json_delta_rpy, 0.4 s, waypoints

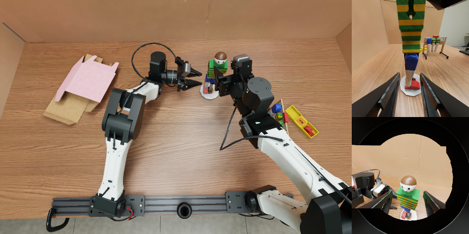R 427 -142 244, 95 24 -18, 24 -97 1, 66. L 476 -75 95, -7 -100 -6, -100 8 -2, 41. Camera 55 32 784, 35 -1 -94, -3 -100 0

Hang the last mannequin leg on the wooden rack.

{"right": {"position": {"x": 19.2, "y": 5.6, "z": -1.8}, "rotation": {"roll": 0.5, "pitch": -0.3, "yaw": 0.1}, "grip": 0.70}, "left": {"position": {"x": -1.8, "y": -13.5, "z": -5.5}, "rotation": {"roll": 0.4, "pitch": 0.8, "yaw": -0.2}, "grip": 0.45}}
